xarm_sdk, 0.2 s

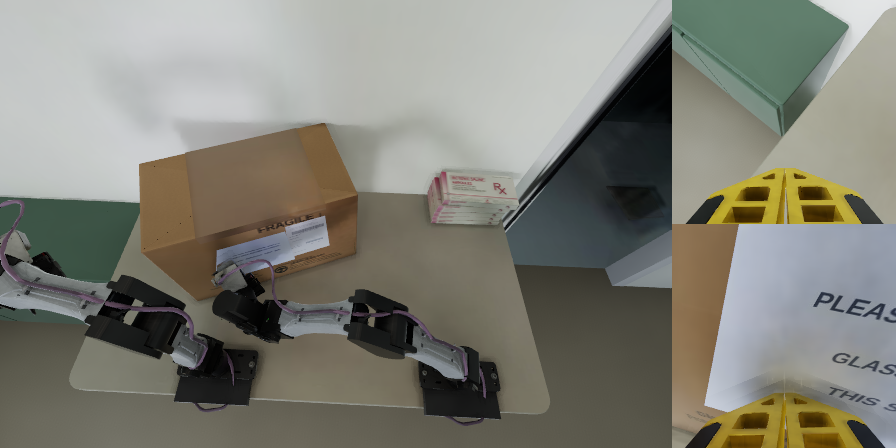R 206 289 124, 79 52 -33, 58 -81 11, 0. L 136 655 261, 51 41 -75, 64 -77 1, 0. Camera -128 6 938, 53 2 -85, 4 -100 1
right.set_servo_cartesian([206.4, 289.0, 123.8, 162.3, -69.7, 52.4])
right.set_gripper_position(0)
left.set_servo_cartesian([136.1, 655.0, 261.1, 179.1, -41.2, 40.2])
left.set_gripper_position(0)

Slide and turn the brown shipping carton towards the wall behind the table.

right.set_servo_cartesian([240.4, 292.6, 143.2, 171.7, -74.2, 40.2])
left.set_servo_cartesian([136.0, 654.8, 261.0, 179.1, -41.1, 40.2])
